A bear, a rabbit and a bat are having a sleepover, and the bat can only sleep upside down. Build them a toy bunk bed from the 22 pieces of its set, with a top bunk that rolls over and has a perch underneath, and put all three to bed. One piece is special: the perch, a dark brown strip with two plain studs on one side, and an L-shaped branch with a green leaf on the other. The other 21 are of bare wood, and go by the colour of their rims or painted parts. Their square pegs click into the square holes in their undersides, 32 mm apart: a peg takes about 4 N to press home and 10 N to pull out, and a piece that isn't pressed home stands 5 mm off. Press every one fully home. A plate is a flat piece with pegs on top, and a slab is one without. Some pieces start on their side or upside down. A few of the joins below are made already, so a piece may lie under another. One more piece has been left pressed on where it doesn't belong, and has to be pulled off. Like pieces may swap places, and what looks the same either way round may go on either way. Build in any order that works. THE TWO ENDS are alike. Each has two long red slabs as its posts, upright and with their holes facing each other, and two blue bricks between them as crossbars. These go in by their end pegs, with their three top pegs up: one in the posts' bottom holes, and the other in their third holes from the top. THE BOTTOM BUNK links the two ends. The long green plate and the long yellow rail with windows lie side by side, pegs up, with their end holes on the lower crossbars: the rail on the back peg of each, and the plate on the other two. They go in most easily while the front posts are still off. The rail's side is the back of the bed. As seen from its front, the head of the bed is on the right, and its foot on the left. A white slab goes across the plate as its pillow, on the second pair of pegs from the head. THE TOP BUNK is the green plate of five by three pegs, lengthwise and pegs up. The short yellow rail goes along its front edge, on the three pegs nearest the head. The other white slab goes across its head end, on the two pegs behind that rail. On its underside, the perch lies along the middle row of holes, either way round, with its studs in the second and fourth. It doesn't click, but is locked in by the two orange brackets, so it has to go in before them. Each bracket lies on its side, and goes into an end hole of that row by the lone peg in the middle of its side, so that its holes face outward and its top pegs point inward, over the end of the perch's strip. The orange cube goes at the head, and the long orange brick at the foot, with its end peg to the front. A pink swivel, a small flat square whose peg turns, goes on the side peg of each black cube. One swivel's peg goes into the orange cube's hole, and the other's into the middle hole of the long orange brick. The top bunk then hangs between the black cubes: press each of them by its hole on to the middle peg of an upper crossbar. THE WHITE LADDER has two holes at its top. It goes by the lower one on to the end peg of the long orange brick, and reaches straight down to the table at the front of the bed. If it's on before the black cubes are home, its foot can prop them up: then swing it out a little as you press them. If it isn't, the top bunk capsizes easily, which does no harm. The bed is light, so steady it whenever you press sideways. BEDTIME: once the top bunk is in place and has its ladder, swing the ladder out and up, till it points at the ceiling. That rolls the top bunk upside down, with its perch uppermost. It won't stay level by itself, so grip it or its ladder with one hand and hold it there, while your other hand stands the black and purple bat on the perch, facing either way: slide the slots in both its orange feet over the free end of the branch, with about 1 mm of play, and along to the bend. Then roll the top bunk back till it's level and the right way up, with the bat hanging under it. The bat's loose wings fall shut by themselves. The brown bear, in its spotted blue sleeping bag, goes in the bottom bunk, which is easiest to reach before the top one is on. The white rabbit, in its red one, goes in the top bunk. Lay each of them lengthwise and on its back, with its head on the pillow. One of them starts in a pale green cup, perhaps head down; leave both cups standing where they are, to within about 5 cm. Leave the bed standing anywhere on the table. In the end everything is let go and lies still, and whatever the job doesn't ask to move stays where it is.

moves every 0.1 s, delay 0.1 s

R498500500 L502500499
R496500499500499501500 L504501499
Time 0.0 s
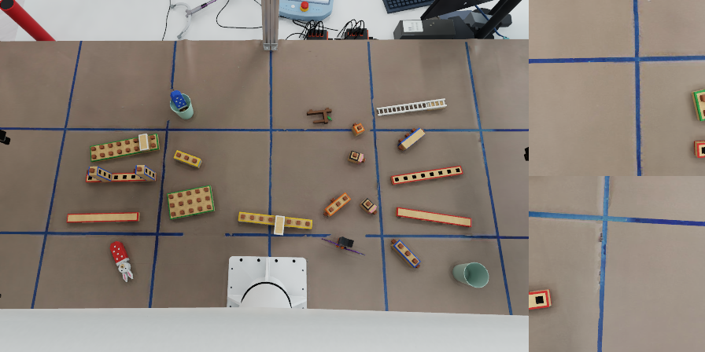C576 R709729319510599496599490505087 L295720330501600499600499496088

R486499496500496502460 L514502496500504499490
R476499493500494504460 L525504494500506498490
R456498488500489507460 L545507488500511497490
R440497483500485509490 L562509483500515496490
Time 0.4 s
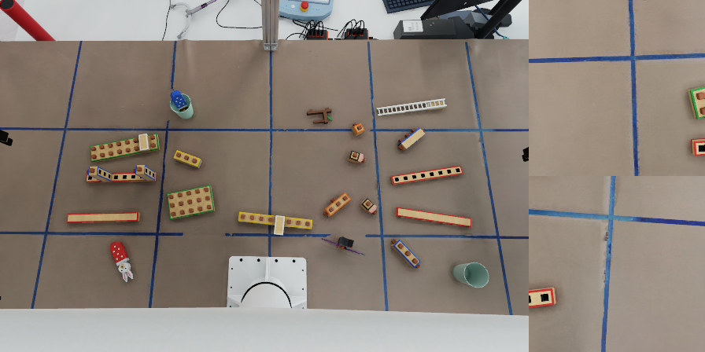C576 R706729318509600496599491507081 L298720329502600499600498493084

R422496478501481512471 L580512478500519495500
R409496474502478513487 L592514474501522494500
R400497471502476514500 L601515472501524493500
R395498470503475515500 L606516470501525493500
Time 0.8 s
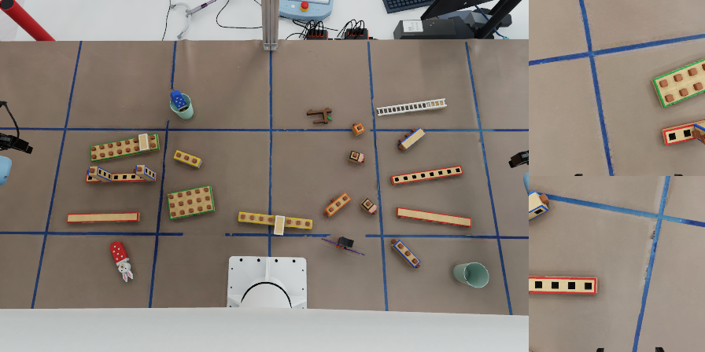C576 R689728314501600498598500521047 L315723324505600499598495479078

R393499469504475515500 L609516469502525493500
R391500468504475515500 L610516469502525493500
R391501467505475514500 L610516468502524493500
R390502467505475514500 L610516468503524493500
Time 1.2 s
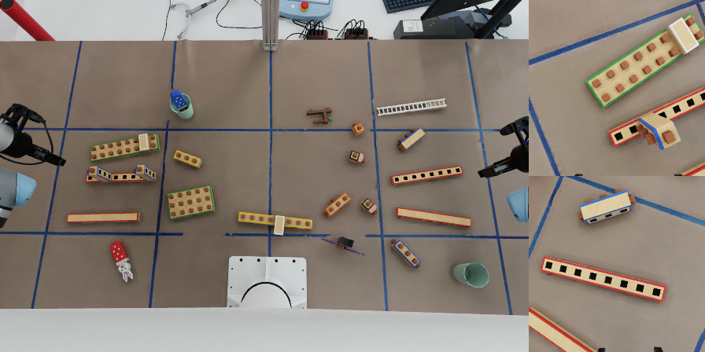C576 R664728307489599500590510541045 L341727317511599498591490459078

R390504467506476514500 L610516468503524493500
R390506467507476514500 L611516468503524493500
R391508467508476514500 L611516468503524493500
R391510467508476513500 L611516468504524492500
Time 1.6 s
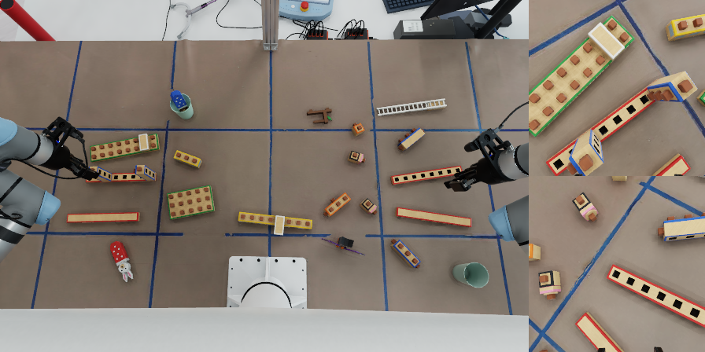C576 R637729300478597501578517560045 L367732310516599498580486441078

R391512467509477513500 L612515468504523492500
R391514467509477513500 L612515468504523492500
R391516468510478514500 L612515468505523492500
R391518468511478514500 L612515468505523493500
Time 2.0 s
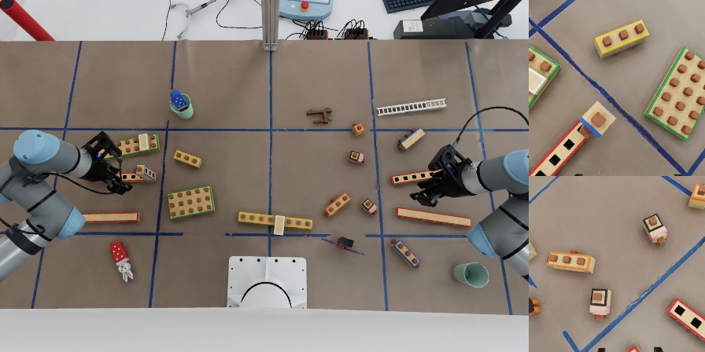C576 R611733293467594503563520575045 L394736302521598497566483426078

R391521468512478514500 L612516468506523493500
R392523468512478514500 L612516469506523493500
R393528468513479513500 L612516468506523492500
R394531468513479513500 L612515468506524492500
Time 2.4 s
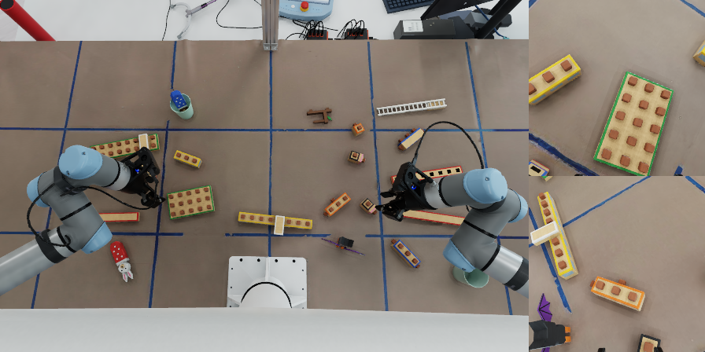C576 R585738285456590504546518587045 L420740294526597497549484414078

R396536469514480513500 L612515468507523492500
R397539469514480513500 L611516468507523493500
R404541471514481512500 L610516469507523493500
R410543473514482512500 L610516469508523493500
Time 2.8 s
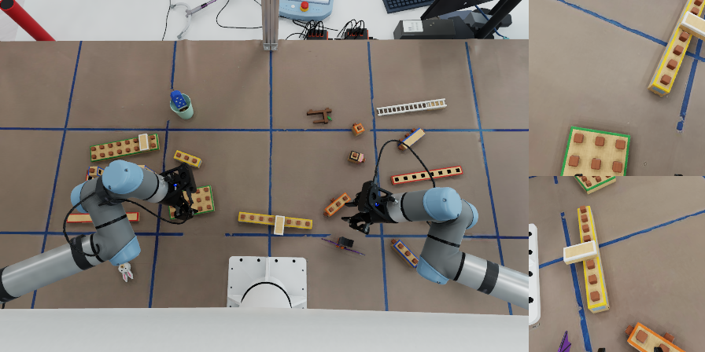C576 R561746278446584506528511595045 L447744287532595496530486406078

R425539477512485510500 L610516469508524492500
R438535481510488508500 L610516468508524492500
R457526487507492506500 L605516470508523492500
R471518491505495504500 L601515471508522493500
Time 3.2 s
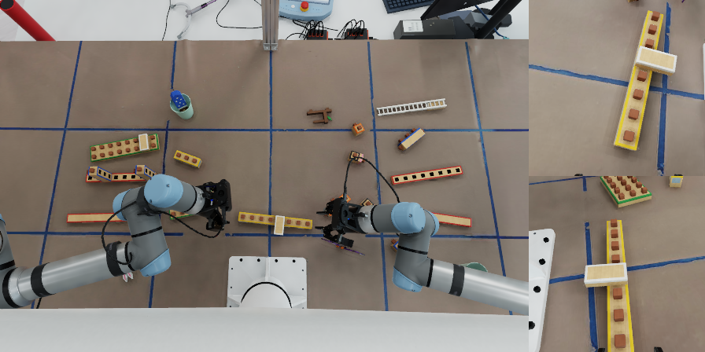C576 R542756273439579507515503599045 L473748279537593495510491401078

R483511495503497503500 L586513475508518494500
R490506497 L572510479507515495500
R495503499 L551507485505511496500
R497501500 L534504490503508497500
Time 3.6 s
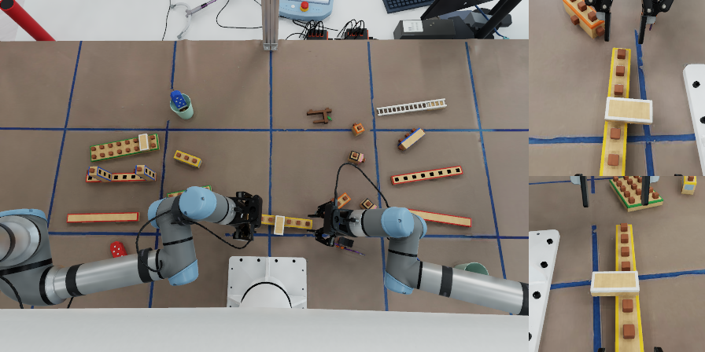C576 R537760271436577507511500599045 L495751273541591495494497400078

L520502494502505498500
L512501497501503499500
L506500499
L504500500
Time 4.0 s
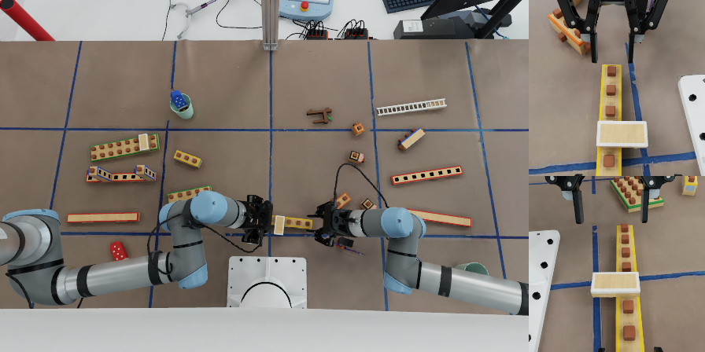C576 R536760271436577507511500599045 L501752271542591495489499401078

L502500500
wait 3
R499501500 L502501500
R498502500 L504502500
R491505501 L510507500
R485508502 L516511501
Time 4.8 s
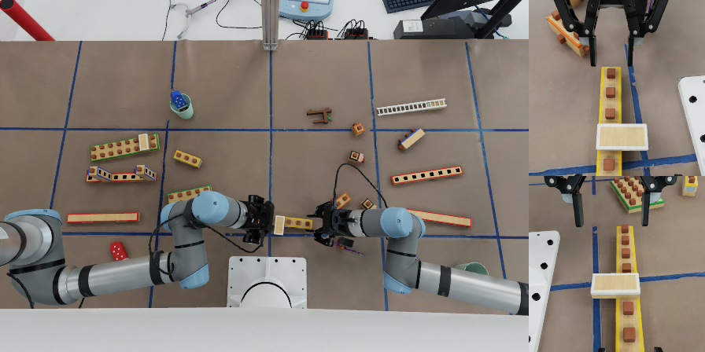C576 R536760271436576507511500599045 L502752271542591495488500401078

R478515503500500499500 L523518501500499500500
R473521503 L528525501
R472525503 L527530500
R473527503 L525533499
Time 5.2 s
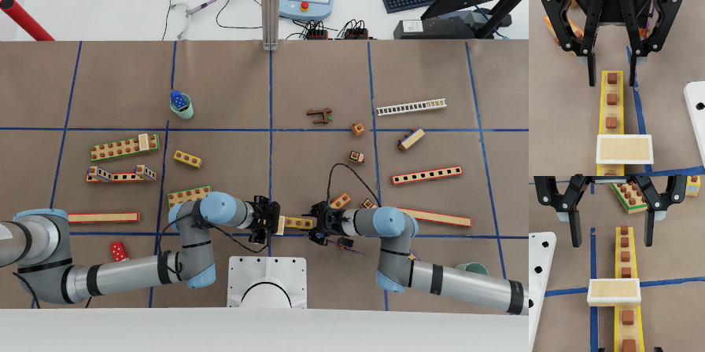C576 R531763272436577507511500599045 L506756271542591495489500401078

R477525502 L520530499
R481522502 L516527499
R486516501 L511520499
R490511500 L508514499
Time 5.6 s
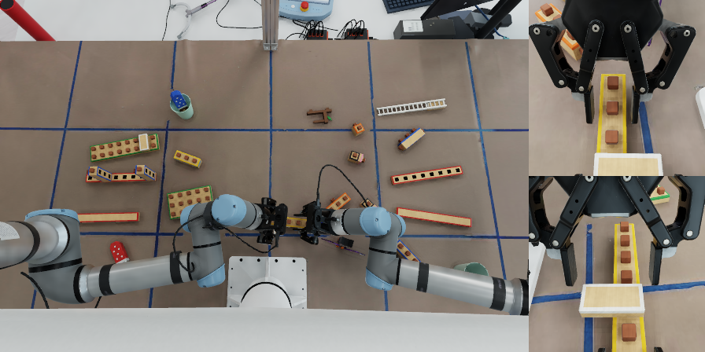C576 R525769273437577507511500599045 L511764271542591495489500401078

R494507500500500500492 L505509500500500500492
R497504500500500500492 L503505500500500500492
R498502500500500500460 L502502500500500500460
R499501499500500500460 L502501500500500500460
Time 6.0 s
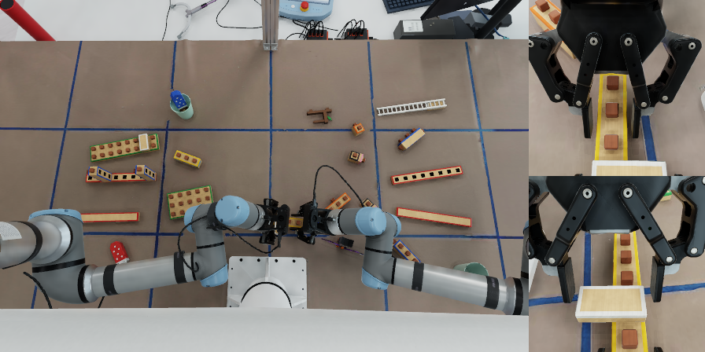C576 R523771273437577507511500599042 L513766271542591495489499401075

R499501499500500500460 L501500500501500500460
R500501499500500500462 L501500500501500500460
R500501499500499500468 L499498500501500500460
R500501499500499500468 L499498500501500500460
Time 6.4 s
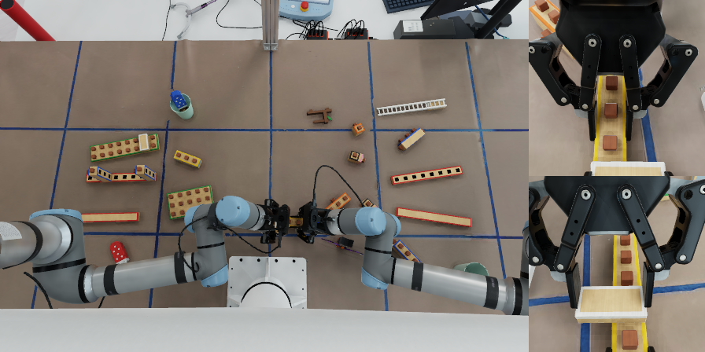C576 R523771273436577507511500599032 L513767271542591495489500401063

R500501499500499500468 L499498500500500500460
L499498500
hold
hold
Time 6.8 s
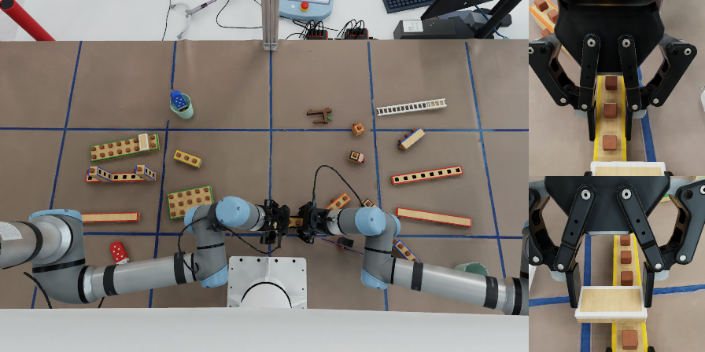C576 R523771273436577507510499599032 L513766270542591495489500401063

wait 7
R501501500 L499499500
R500501500 L498498499
R500502500 L498498499
R500503499 L499498499
R500502499 L499497499
L498496499
